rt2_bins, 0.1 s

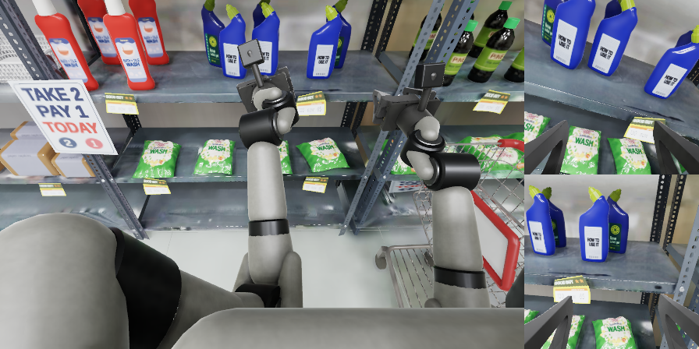R 609 -236 128, 99 10 3, 10 -99 4, 69. L 658 47 133, 99 -3 -13, 2 -94 34, 69. Base. Camera 66 60 419, 70 0 -71, 0 -100 0

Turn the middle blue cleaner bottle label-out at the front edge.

0 129 129 141 130 120 133 65 130 118 144 123 121 128 64 128 128 128
